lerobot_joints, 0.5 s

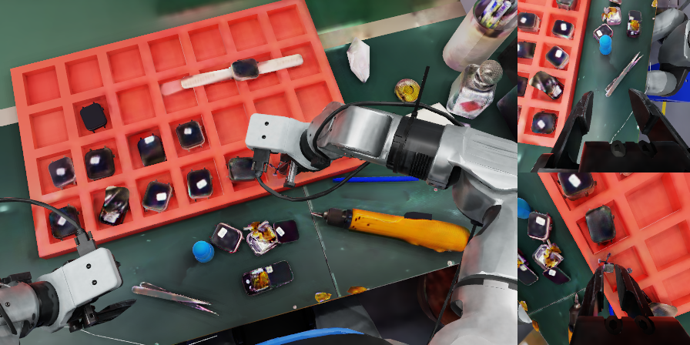R joints -71 -47 72 6 58 52 23, 304 -80 45, 14 33 -93, 90 -44 -3, 14. L joints 8 73 6 -25 -19 24 -71, 188 182 85, 9 -57 -82, -98 -18 2, 48. Camera 102 14 716, 29 -8 -96, -26 -97 0
{"right_j1.pos": -70.5, "right_j2.pos": -46.9, "right_j3.pos": 72.1, "right_j4.pos": 5.6, "right_j5.pos": 57.8, "right_j6.pos": 52.5, "right_j7.pos": 22.6, "right_grip.pos": 17, "left_j1.pos": 7.9, "left_j2.pos": 73.1, "left_j3.pos": 5.9, "left_j4.pos": -25.4, "left_j5.pos": -18.8, "left_j6.pos": 23.8, "left_j7.pos": -70.6, "left_grip.pos": 58}

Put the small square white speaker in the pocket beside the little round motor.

{"right_j1.pos": -71.0, "right_j2.pos": -46.0, "right_j3.pos": 73.9, "right_j4.pos": 11.2, "right_j5.pos": 54.0, "right_j6.pos": 48.4, "right_j7.pos": 26.7, "right_grip.pos": 0, "left_j1.pos": 7.9, "left_j2.pos": 73.1, "left_j3.pos": 5.9, "left_j4.pos": -25.4, "left_j5.pos": -18.8, "left_j6.pos": 23.8, "left_j7.pos": -70.6, "left_grip.pos": 58}
